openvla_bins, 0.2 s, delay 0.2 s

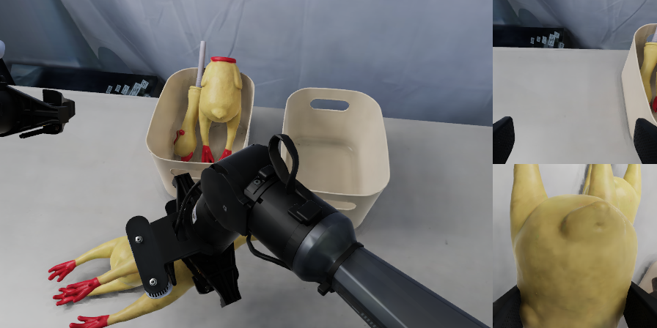R -74 120 518, -32 46 83, -41 -85 32, 72. L -300 -83 546, 9 -21 97, 99 9 -8, 88. Camera 651, 0 -61 -79

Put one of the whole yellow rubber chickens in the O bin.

137 101 130 136 136 150 80 128 128 128 128 128 128 229
